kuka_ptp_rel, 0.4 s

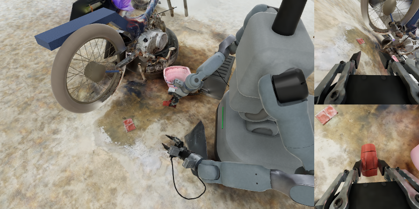R joints -54 55 -27 99 79 -23 59, 378 -139 80, 42 -2 -91, -5 -100 0, 43. L joints 100 -55 -29 -97 -61 5 28, 355 213 201, 77 -54 -34, -21 -72 66, 52. Camera 304 670 1151, 12 -58 -80, -98 -21 0

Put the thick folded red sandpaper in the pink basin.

R: PTP_REL {A1 -3.48, A2 -6.92, A3 1.96, A4 7.38, A5 2.43, A6 0.77, A7 0.97}
R: GRIP(0.0)
L: GRIP(51.6)
